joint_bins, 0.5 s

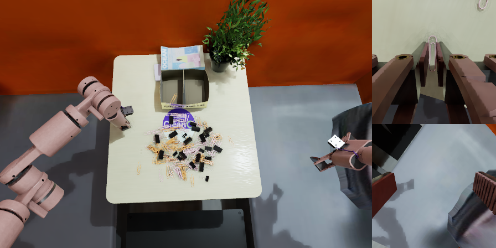R joints -73 54 121 -128 55 135 -16, 394 -438 127, 30 2 -95, 60 -78 17, 81. L joints -146 -92 131 -49 -41 84 24, 538 216 18, 4 -10 -99, -93 -36 0, 9. Camera 207 23 943, 33 -3 -94, -3 -100 2

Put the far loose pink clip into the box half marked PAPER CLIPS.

128 128 128 128 128 128 128 255 179 166 100 40 117 113 129 24
